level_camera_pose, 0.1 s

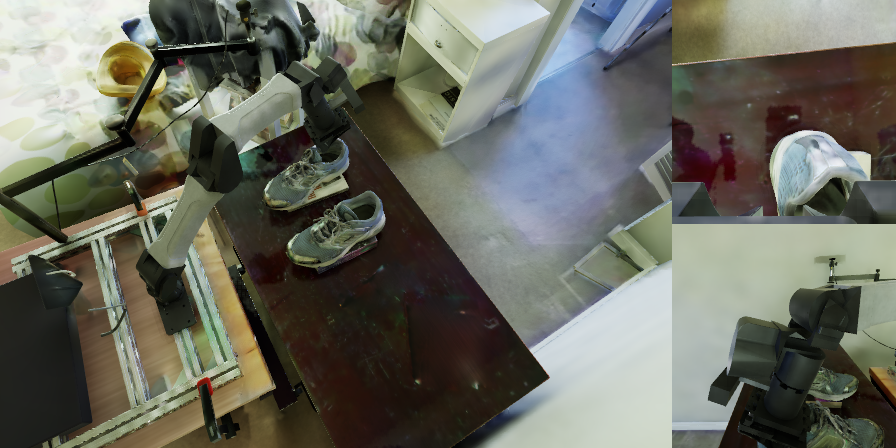R -41 841 650, 30 94 14, 42 1 -91, 34. Camera 932, 0 90 44, 100 0 0
R490710412530594514542501409034

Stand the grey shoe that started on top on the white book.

R490710412530594515541502409034
